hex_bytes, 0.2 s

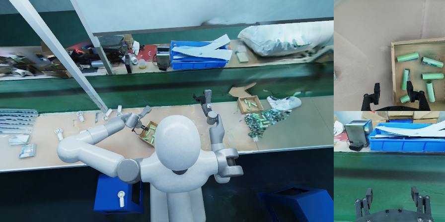R 232 1053 696, -19 26 95, 98 2 19, 70. L -199 1127 446, 13 97 21, 86 -1 -51, 49. Camera 1897, -2 89 46, 100 2 0

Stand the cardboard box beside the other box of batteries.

8008008008008008000008437FB7468118067FF273
